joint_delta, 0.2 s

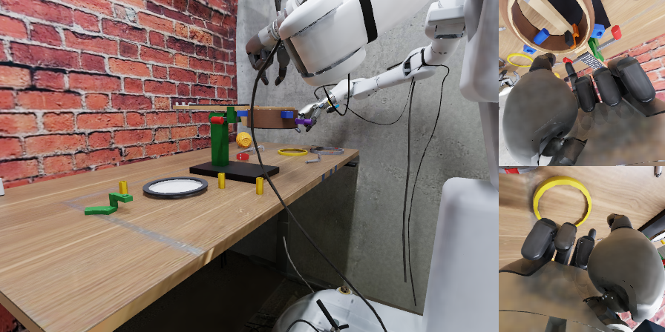R joints -50 -73 -17 -69 12 31 36, 516 -429 119, -11 43 -90, -98 12 18, 30, tips -65 -143 229, -61 -182 228, -30 -140 134, -6 -137 139, 10 -146 127. L joints 24 49 48 -156 59 60 -62, 445 31 303, 9 -26 -96, 99 8 7, 21, tips -58 155 217, -56 185 217, -28 153 120, -7 157 116, 12 161 110. Camera 28 820 242, 52 -83 -22, -85 -53 0

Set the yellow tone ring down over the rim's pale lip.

R502508502551411589430499t500500500i500500500m500500500 L500500500500500500500503t500501500i500499500m500500500r500500500
